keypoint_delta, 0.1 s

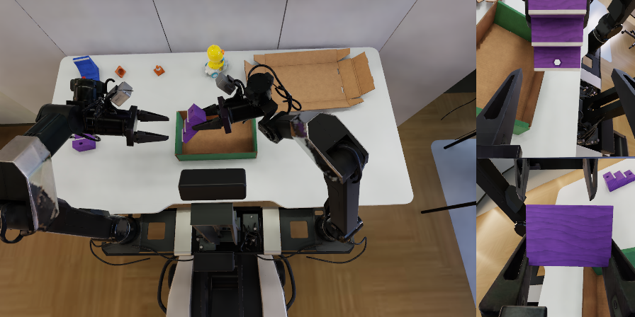R -106 618 305, -97 7 -23, -16 51 85, 54. L -192 610 282, 96 29 5, 19 -48 -85, 79. Camera 820, 0 95 31, 100 0 0

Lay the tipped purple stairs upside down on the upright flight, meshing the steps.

R492498498494514535506471465 L500500500501498496499502504
